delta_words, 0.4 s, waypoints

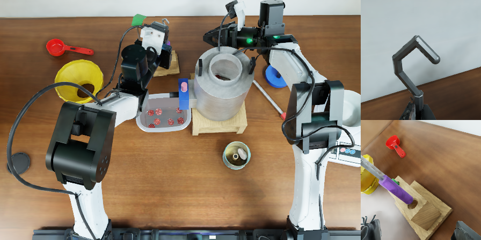R 81 752 543, -91 31 29, 42 56 71, 41. L -50 717 525, 38 14 91, 92 0 -39, 6. Camera 898, -1 94 35, 100 1 0

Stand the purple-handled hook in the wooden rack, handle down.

R near 1 tipaway 0 open 1 L right 1 down 15 tipnear 2 close 6
